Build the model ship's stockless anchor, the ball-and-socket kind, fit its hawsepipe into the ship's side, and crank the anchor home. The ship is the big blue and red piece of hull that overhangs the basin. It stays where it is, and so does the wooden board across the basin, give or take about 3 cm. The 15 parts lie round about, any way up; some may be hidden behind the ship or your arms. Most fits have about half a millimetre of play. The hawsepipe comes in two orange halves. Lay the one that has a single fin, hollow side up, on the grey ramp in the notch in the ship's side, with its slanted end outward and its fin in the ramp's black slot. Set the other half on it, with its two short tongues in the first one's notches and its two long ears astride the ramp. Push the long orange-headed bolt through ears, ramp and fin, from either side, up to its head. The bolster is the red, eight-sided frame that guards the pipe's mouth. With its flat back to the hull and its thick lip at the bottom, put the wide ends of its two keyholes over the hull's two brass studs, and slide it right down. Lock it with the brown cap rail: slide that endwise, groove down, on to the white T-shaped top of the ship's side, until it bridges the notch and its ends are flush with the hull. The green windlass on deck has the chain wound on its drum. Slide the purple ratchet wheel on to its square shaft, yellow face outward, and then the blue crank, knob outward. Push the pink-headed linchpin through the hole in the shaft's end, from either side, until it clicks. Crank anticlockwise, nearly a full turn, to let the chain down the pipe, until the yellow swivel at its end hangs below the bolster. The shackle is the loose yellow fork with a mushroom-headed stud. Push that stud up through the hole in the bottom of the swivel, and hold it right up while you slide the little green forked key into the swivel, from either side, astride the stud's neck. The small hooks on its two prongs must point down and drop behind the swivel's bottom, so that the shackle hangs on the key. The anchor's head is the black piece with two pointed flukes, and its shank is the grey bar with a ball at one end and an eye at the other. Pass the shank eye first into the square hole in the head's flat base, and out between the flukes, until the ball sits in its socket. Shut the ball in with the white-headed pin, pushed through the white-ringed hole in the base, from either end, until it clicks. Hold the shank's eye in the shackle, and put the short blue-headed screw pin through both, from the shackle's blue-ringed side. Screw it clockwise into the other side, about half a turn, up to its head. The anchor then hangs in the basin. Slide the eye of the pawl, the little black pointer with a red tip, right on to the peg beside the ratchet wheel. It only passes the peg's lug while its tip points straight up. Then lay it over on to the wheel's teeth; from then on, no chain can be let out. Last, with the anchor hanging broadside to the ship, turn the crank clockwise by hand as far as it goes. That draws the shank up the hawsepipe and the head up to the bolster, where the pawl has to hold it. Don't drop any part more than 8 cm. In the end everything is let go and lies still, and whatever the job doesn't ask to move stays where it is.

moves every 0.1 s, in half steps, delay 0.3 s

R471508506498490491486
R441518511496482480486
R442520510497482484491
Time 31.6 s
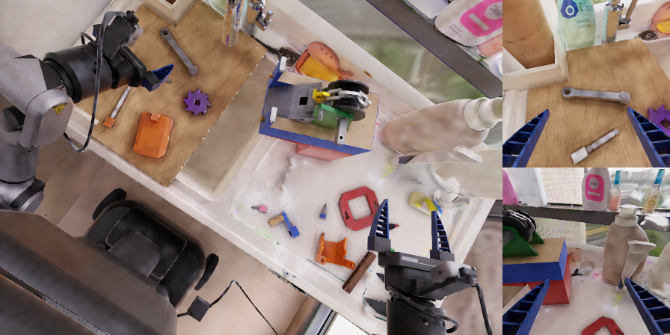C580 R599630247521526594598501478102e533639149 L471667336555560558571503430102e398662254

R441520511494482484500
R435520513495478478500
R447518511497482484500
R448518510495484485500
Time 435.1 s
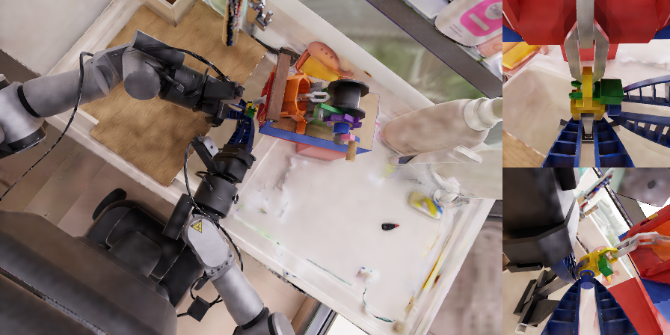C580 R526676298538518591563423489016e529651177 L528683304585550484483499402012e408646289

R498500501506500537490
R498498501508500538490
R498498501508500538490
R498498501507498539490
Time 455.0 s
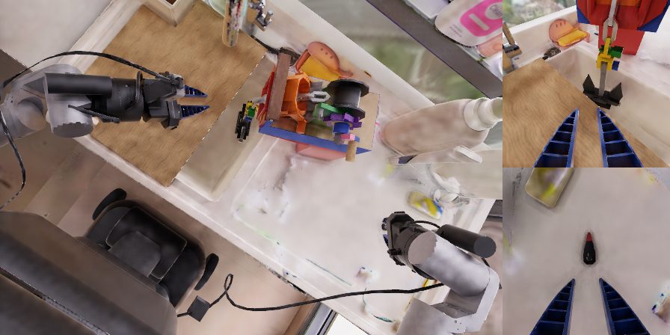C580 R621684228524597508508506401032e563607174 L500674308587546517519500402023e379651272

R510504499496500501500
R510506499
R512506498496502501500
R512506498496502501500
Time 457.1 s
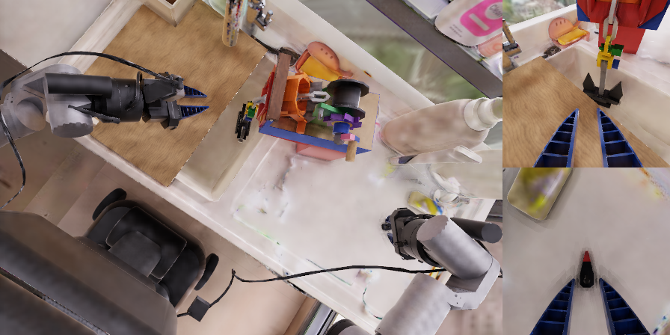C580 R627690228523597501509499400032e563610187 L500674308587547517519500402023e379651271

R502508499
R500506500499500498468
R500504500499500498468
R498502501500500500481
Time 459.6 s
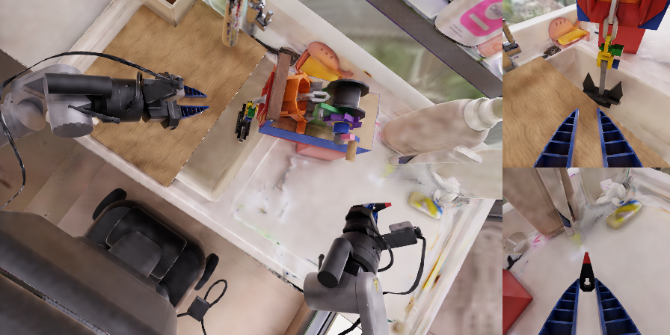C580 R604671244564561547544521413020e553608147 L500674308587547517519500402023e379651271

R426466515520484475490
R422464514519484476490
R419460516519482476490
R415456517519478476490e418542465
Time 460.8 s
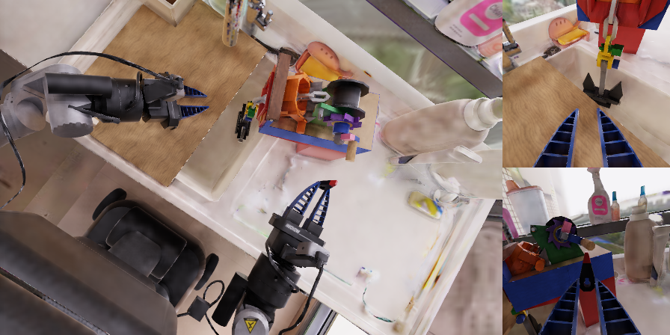C580 R559641257550495587586515451020e517630130 L500674308587547517519500402023e379651271

R486434588516472476490
R499454569511482482490
R502478540505494490490
R502494524502498496490
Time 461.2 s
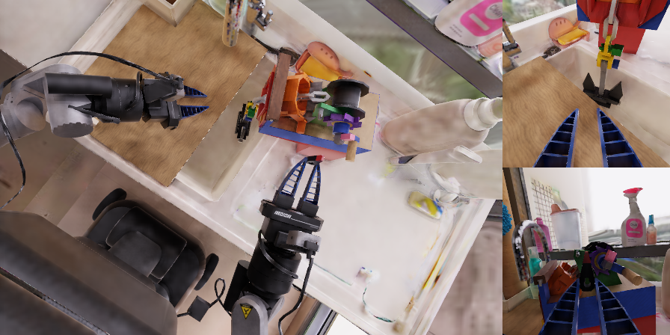C580 R548626271527477593596507474020e523634136 L500674308587547517519500402023e379651271

R501494520
R501496517502498499490
R502496514
R503498513500498497490
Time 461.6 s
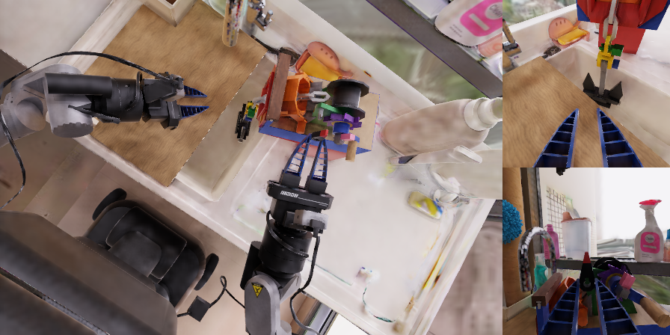C580 R548622279521471594598502479020e530637144 L500674308587547517519500402023e379651271

R502496514
R502498512
R501496504
hold
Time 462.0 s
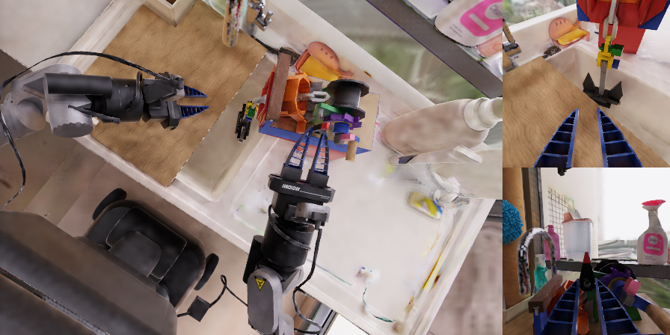C580 R549621282519471594598501480020e531638147 L500674308587547517519500402023e379651271

hold
hold
hold
R501500504499498498490
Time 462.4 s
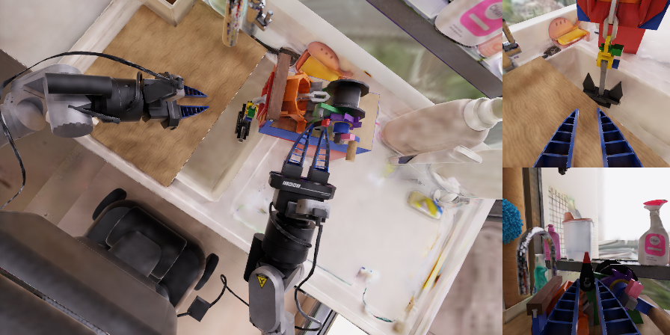C580 R549621283519471594598501480020e532639148 L500674308587547517519500402023e379651271

R502502509497498500490
R505504509494498500490
R505504509493498501490
R504500505
R500494503
R500498500
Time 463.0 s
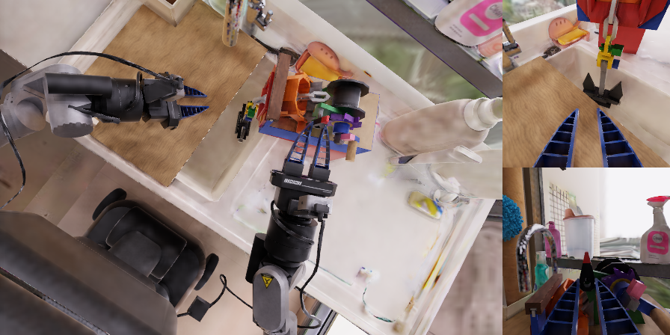C580 R549622284518474595598500482020e532639149 L500674308587547517519500402023e379651271

hold
hold
hold
R501500504
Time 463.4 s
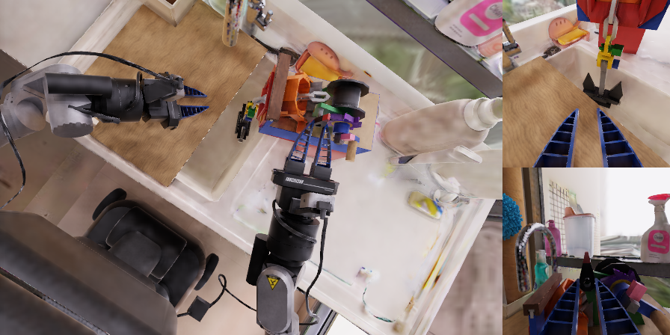C580 R549622285517475595598500482020e533639149 L500674308587547517519500402023e379651271

R501500507
R501500510
R502502509
R502500509e498508510
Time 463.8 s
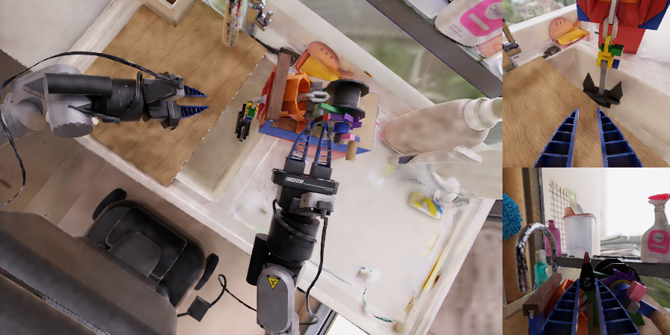C580 R549622285517475595598500482020e533639149 L500674308587547517519500402023e379651271

R501500510
R501500507
hold
hold
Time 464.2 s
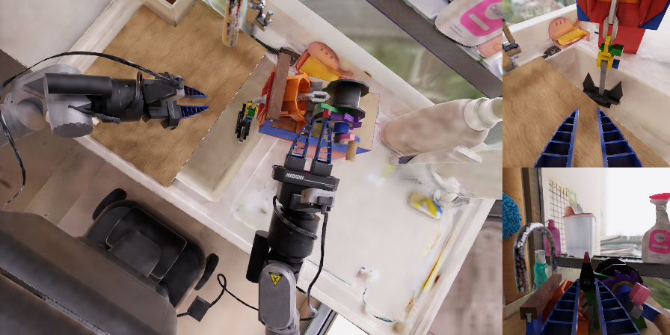C580 R550622287517475595598500482020e533640151 L500674308587547517519500402023e379651271

hold
R501500507e494510508
R502500512e498510513
R502500509
R501500507
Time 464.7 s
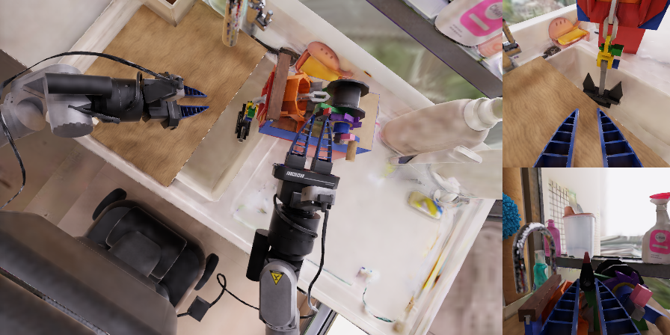C580 R550622288517475595598500482020e533641152 L500674308587547517519500402023e379651271

R500500506
R501500504
R501500504
R501500504
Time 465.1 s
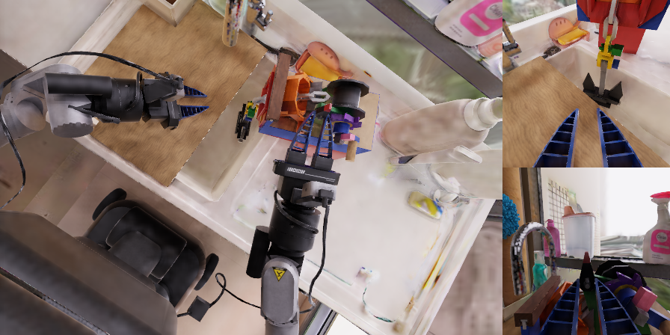C580 R550622289517475595598500482020e533642154 L500674308587547517519500402023e379651271

hold
hold
hold
R500500500506500516490e487512506
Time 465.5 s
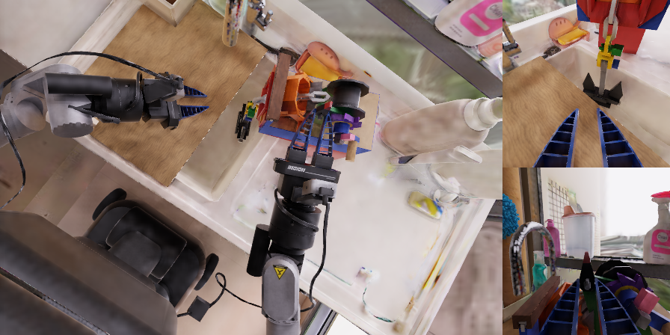C580 R550622290517475595598500482020e533642154 L500674308587547517519500402023e379651271

R498500501509502532490e484516509
R498500501508502538490
R498500501507500539490
R498500501508500538490
R498500501508500538490
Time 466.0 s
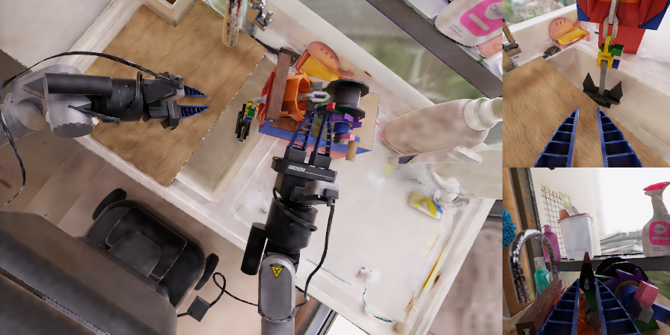C580 R550622290521474594598512482020e532643155 L500674308587547517519500402023e379651271

R498500501507500539490
R498500501508500538490
R498500501508500538490e485514510
R498500501507500539490
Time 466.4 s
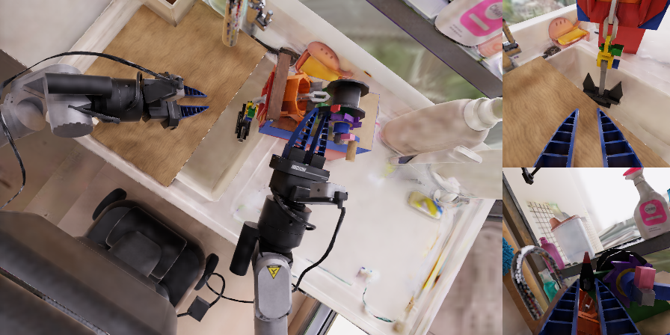C580 R550622290529476593589543484020e530645156 L500674308587547517519500402023e379651271

R498498501506500537490
R497498503507500536490
R498498501508502538490e482516513
R498498501508500538490
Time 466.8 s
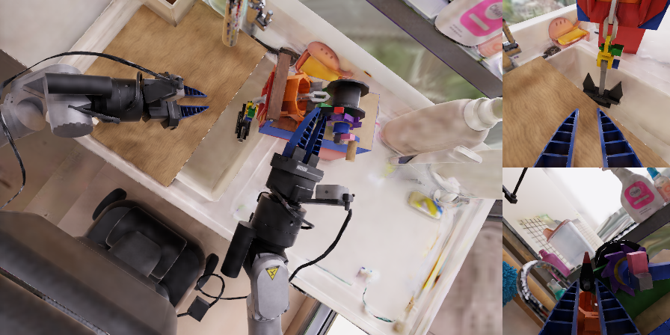C580 R550622290534479591576564486020e528646158 L500674308587547517519500402023e379651271

R498498501508500538490
R498498501508500538490
R498498501508500538490
R498498501508500538490
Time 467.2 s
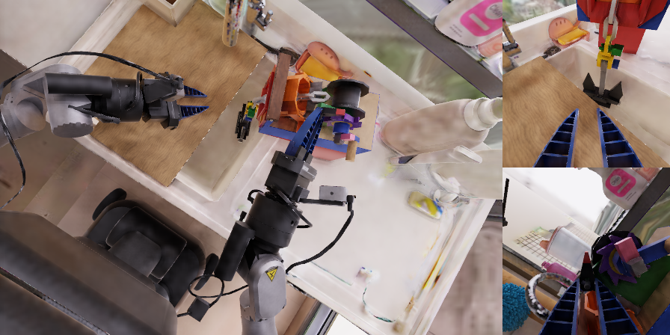C580 R550621290540485590553584490020e526649160 L500674308587547517519500402023e379651271

R498498501504500523514
R498498501501500507507
R498500501500500500505e493504501
hold
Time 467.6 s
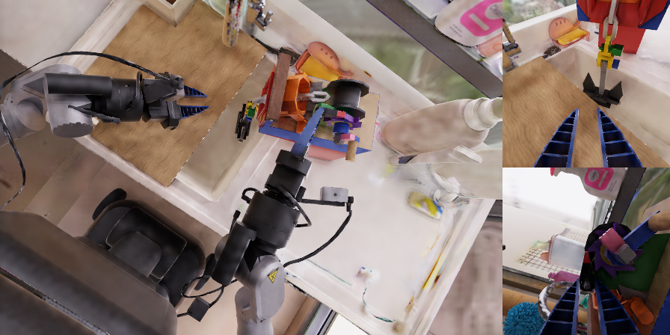C580 R550621290544491589530595495020e524651163 L500674308587547517519500402023e379651271

hold
hold
hold
hold
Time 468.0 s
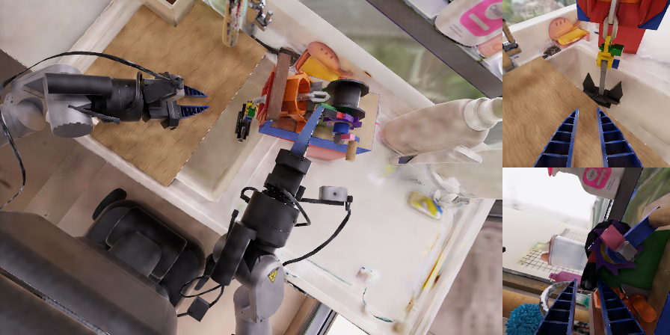C580 R549621291544491589528596495027e523651163 L500674308587547517519500402023e379651271

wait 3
R494500471
R488500439
R491500452
R495504451
R495504439499500496500
R498506454
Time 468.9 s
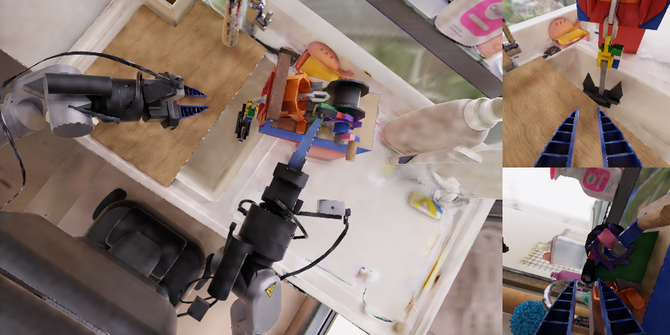C580 R548621284544492589528596495027e520649156 L500674308587547517519500402023e379651271

R523526478495500491510
R544536486494498481510
R549542487493500482506
R549542487493502482500
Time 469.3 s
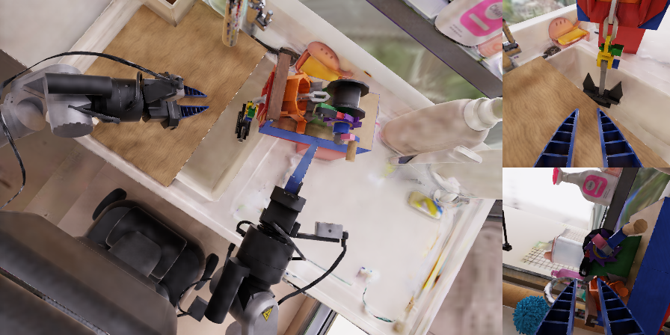C580 R548622275543490590531595495028e515646145 L500674308587547517519500402023e379651271

R549540487493500480500
R549542487493500482500
R546524495495502488500
R539512503496502493500
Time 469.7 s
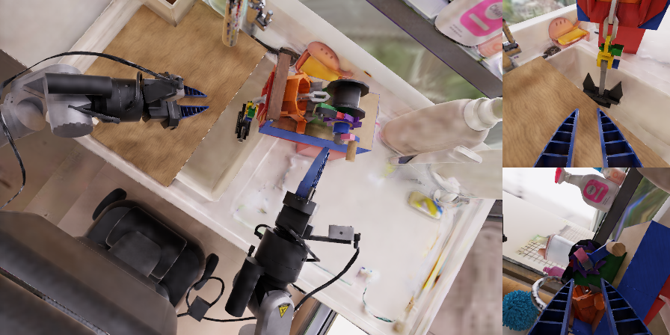C580 R556630273540488591544589492036e514644142 L500674308587547517519500402023e379651271

R531502508499500493500
R521502506
R516496507
R512492508
